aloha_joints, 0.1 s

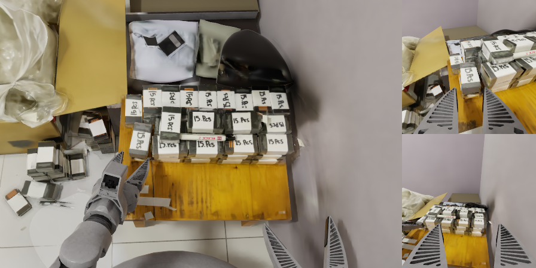R joints -127 2 9 -163 5 -17 5, 342 -265 268, 93 -1 -36, 0 -100 3, 119. L joints 58 6 16 -115 0 54 -5, 571 52 63, 73 -28 -62, -36 -93 0, 58. Camera 278 11 967, 36 -15 -92, -12 -99 11
[1.007, 0.104, 0.284, -2.001, -0.006, 0.935, -0.087, 0.48, -2.220, 0.037, 0.154, -2.845, 0.084, -0.290, 0.083, 0.99]

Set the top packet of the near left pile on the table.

[0.979, 0.094, 0.289, -1.945, -0.006, 0.903, -0.085, 0.49, -2.220, 0.037, 0.154, -2.845, 0.084, -0.290, 0.083, 0.99]
